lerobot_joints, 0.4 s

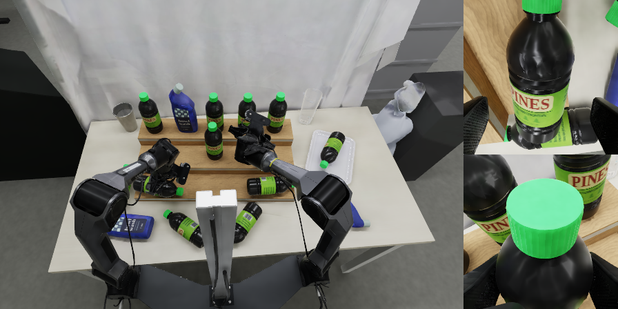R joints 38 100 -74 -59 52 102, 423 -142 236, 75 -23 -62, -43 -88 -19, 65. L joints -27 103 -67 21 63 69, 313 210 126, 11 31 -94, -95 30 -1, 85. Camera -159 -22 976, 56 -4 -83, -6 -100 0
{"right_j1.pos": 38.3, "right_j2.pos": 100.3, "right_j3.pos": -74.2, "right_j4.pos": -58.6, "right_j5.pos": 51.8, "right_j6.pos": 101.6, "right_grip.pos": 66, "left_j1.pos": -27.3, "left_j2.pos": 103.4, "left_j3.pos": -67.4, "left_j4.pos": 20.6, "left_j5.pos": 63.1, "left_j6.pos": 68.6, "left_grip.pos": 85}

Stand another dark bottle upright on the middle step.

{"right_j1.pos": 42.3, "right_j2.pos": 103.4, "right_j3.pos": -68.0, "right_j4.pos": -79.3, "right_j5.pos": 51.2, "right_j6.pos": 107.4, "right_grip.pos": 39, "left_j1.pos": -27.3, "left_j2.pos": 103.4, "left_j3.pos": -67.4, "left_j4.pos": 20.6, "left_j5.pos": 63.1, "left_j6.pos": 68.6, "left_grip.pos": 86}
